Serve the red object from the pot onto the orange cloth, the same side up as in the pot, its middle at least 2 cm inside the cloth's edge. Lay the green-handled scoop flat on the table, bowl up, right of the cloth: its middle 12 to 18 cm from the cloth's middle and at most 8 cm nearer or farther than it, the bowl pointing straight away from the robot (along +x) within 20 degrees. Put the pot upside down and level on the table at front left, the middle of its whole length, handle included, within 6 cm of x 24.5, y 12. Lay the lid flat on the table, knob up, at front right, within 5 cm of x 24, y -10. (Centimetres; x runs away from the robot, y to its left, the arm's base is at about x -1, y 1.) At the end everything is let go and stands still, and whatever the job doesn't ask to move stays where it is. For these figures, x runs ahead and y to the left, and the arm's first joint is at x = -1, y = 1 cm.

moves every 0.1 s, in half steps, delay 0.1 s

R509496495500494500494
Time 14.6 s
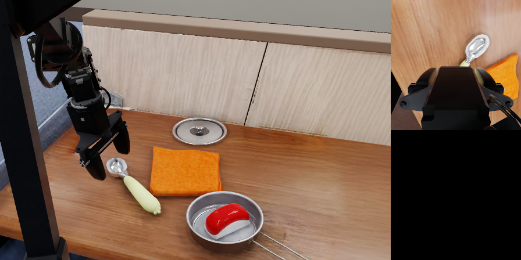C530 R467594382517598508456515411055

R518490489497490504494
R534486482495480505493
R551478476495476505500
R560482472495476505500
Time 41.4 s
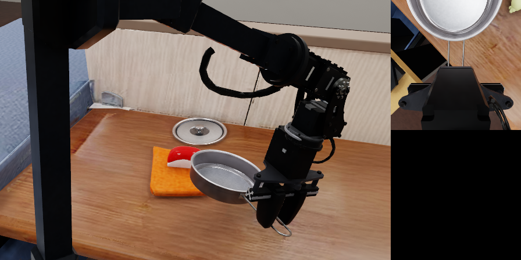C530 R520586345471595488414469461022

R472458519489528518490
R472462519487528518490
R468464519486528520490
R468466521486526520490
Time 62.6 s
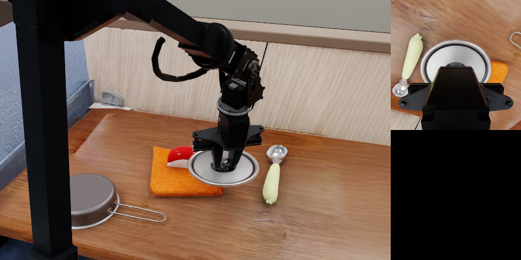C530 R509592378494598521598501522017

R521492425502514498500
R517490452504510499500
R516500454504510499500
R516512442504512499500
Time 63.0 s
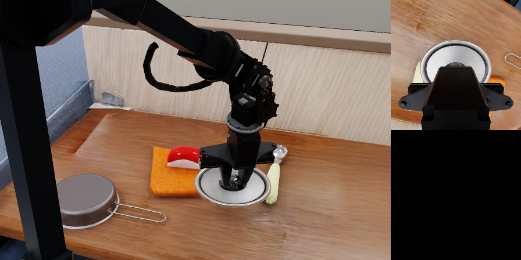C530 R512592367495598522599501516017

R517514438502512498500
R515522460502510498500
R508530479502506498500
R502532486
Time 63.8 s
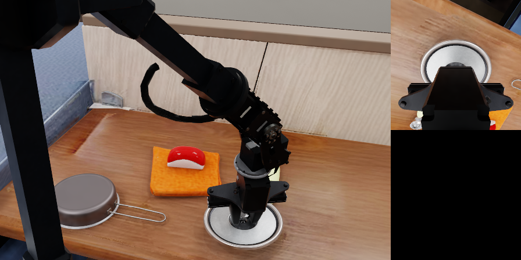C530 R515600357498597524599499511017

R501518496
R500516498
R500516498
R500514498
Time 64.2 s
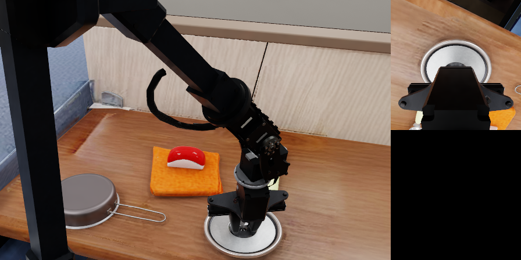C530 R515604357498597524599499510017

R500508498500502502517
R498504498500502502517
R500500498502502500512
hold
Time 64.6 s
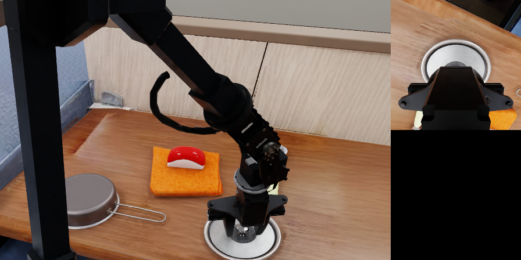C530 R515605357498597524599500510033

hold
hold
hold
hold
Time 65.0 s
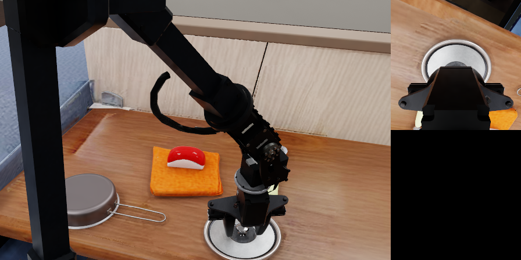C530 R515605357498597524600500510034

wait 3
R498480500
R500458500
R489432504
R480410509
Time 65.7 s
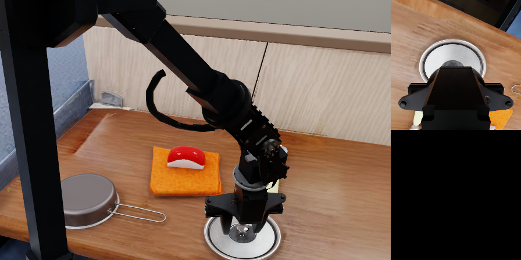C530 R513600356495597523600503508034

R479418513
R479436513
R486466510
R495484507
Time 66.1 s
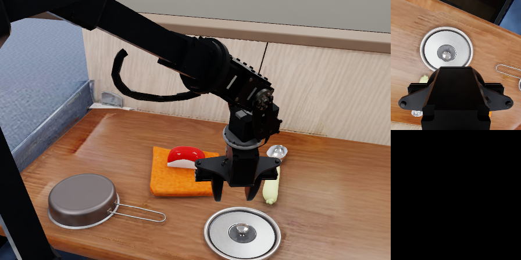C530 R510588358497597525600501507034

R500494502
R500494502
R500494502
R500494502
R500496502
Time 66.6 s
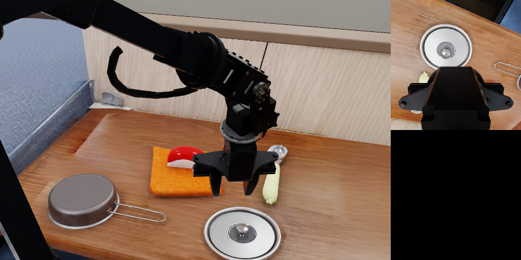C530 R510588358497597524600501507034

hold
hold
hold
hold
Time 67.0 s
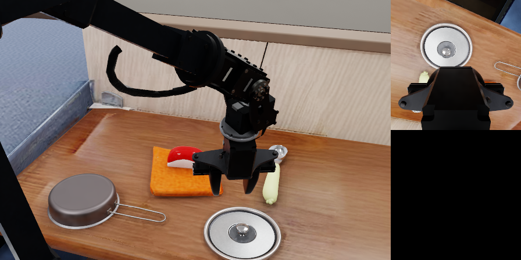C530 R510587358498597524600501508034

hold
hold
hold
hold
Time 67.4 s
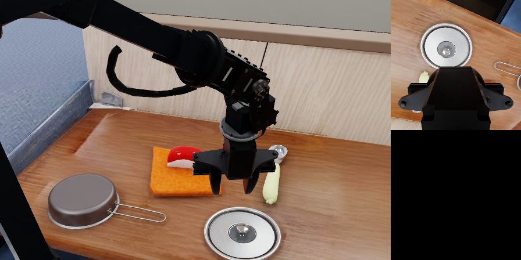C530 R510587358498597524600501508034

hold
hold
hold
hold
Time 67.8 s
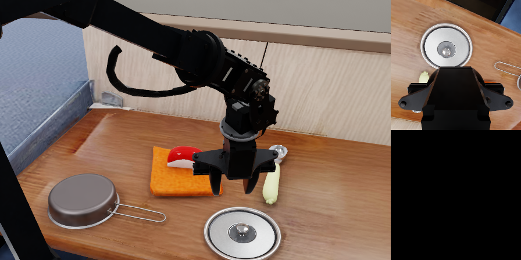C530 R510587358498597524600501508034

hold
hold
hold
hold
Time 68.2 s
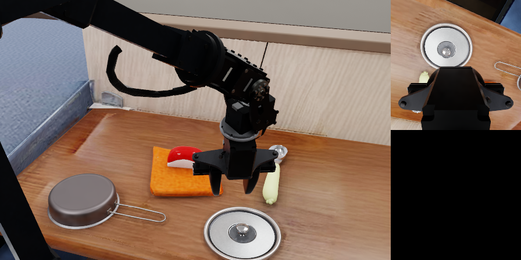C530 R510587358498597524600501508034

done
